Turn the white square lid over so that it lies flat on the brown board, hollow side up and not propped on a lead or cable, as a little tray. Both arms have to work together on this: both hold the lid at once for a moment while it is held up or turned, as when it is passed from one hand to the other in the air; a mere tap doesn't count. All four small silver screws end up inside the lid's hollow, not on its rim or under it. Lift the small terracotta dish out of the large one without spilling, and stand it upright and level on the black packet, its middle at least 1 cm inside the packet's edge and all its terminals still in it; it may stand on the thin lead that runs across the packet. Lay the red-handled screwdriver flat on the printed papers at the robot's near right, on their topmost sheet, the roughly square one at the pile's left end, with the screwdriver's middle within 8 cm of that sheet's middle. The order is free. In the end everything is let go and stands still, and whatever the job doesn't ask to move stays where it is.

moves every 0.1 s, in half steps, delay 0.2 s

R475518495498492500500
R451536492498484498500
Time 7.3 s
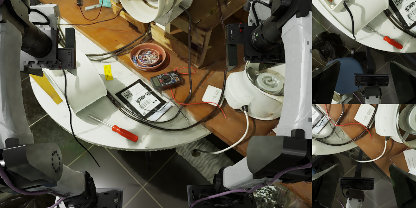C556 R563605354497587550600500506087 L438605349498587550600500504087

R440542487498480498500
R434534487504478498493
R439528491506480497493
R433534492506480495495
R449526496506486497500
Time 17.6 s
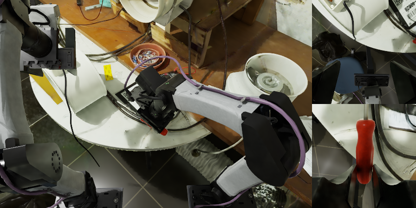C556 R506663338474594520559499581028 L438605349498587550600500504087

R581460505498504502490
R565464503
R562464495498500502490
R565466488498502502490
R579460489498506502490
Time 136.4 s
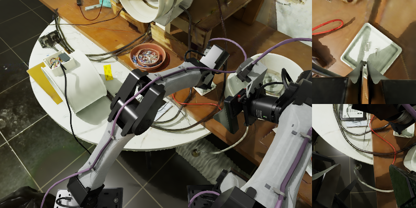C556 R551623334442550564574500567087 L551668392522572566594502466005

L523492505507498493495
L523492505505498493495
L521492504505498493495
L515492504504498496495
L509486507504496496495
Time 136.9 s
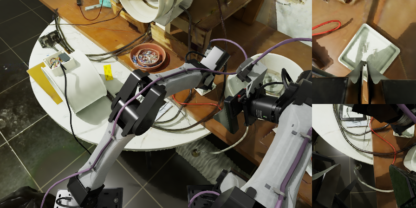C556 R551623334442550564574500567087 L552669392523571567594502466005

L507484509504496496495
L505484507504498496495
L505488506
L500494502
L500496500
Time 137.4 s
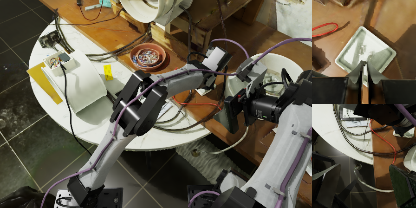C556 R551623334442550564574500567087 L553669393523569569594501467005

L500496500
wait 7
L500498500500500500514
L500498500500500500511
L500496500500500500509
hold
hold
hold
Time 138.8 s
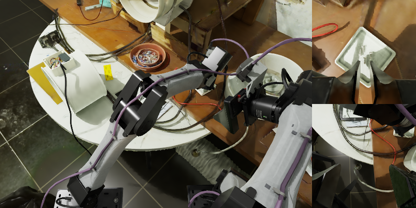C556 R551623334442550564574500567087 L554668393523569569594501467016

L498464498
L496432498
L469424490496498496500
L439434477491498495500
L429454464487498495500
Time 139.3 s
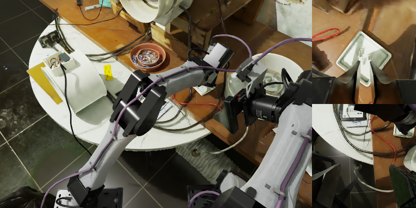C556 R551623334442550564574500567087 L555663394524567570594500467016

L413460464487498491500
L414466466488498487500
L411474460486498483500
L417470465490498479500
L422468471493500477500
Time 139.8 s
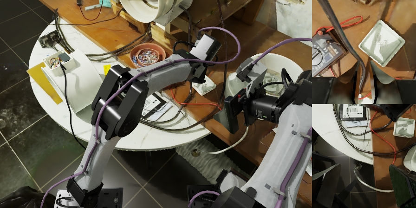C556 R551623334442550564574500567087 L540656389522571567596497471016

L424468470495500476500
L425472478497502476500
L424478485499504478500
L424482489501504478500
L426494500508506481500
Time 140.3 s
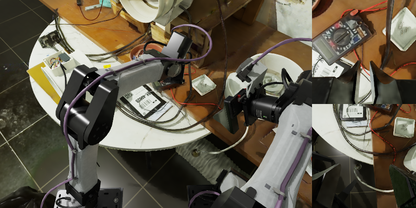C556 R551623334442550564574500567087 L522653386525572565596487476016

L431500512512510483500
L434502522516512484500
L444504535522512485500
L451504546527514487500
L458502553529516489500
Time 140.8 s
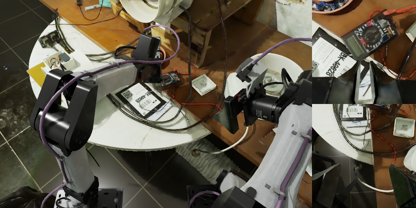C556 R551623334442550564574500567087 L504655389528568567596479481016

L465500564529516491500
L468512570523514493500
L472530570518514496500
L478528575514514496500
L484506586516514496500
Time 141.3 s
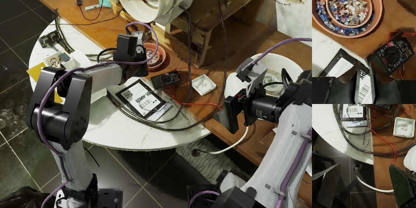C556 R551623334442550564574500567087 L492656401531557576595476479016

L489488594518514496500
L490486592516512496500
L492496586512512497500
L492506573506512499500
L496512553502512500500
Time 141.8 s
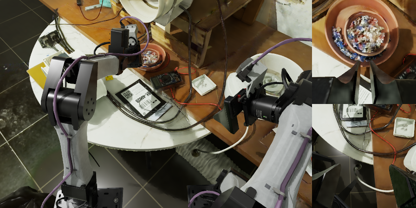C556 R551623334442550564574500567087 L487658419533551580594476477016

L496518537498510500500
L497524527496510500500
L497526523494510501500
L496530519494510501500
L495530513492510501500
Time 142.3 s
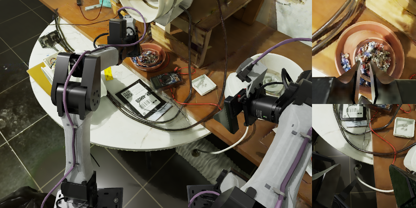C556 R551623334442550564574500567087 L485656432533546582594476476016

L497528508494510503500
L499528506494510503500
L499528506494510503500
L499528508494510501500
L499530506494510501500
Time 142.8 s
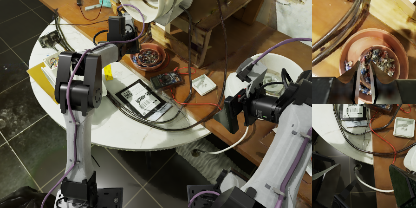C556 R551623334442550564574500567087 L484656436533546583594475476016

L500530498492510501500
L501530494492510501500
L503528492494510501500
L503526492494510503500
L503528492494510503500
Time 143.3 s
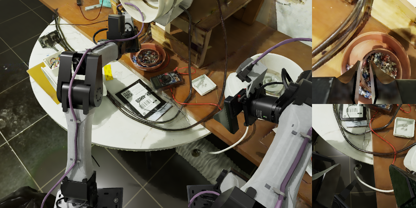C556 R551623334442550564574500567087 L484656438534546582594475476016

L501526492494508503500
L501518494496506500500
L500506498
hold
hold
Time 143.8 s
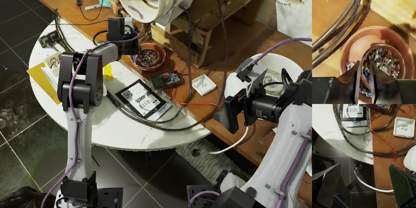C556 R551623334442550564574500567087 L484660437536548580593475473016

hold
hold
L500510504500498500505
L499520506500498500505
L499522506
L501522506
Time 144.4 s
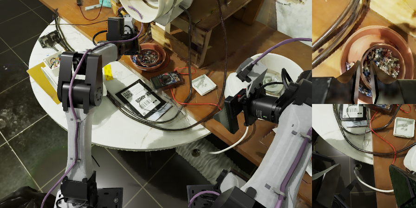C556 R551623334442550564574500567087 L484661437537548579593475472019

L501514506
L501510506506498499500
L503512506506498499500
L503518506
L502526502
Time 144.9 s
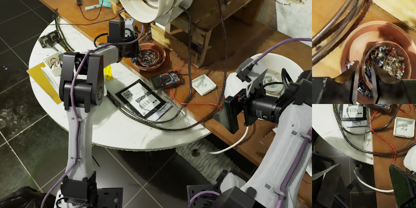C556 R551623334442550564574500567087 L484664437537550578593475472020

L502526500
L504522498
L502518498
L502518496
L502518496
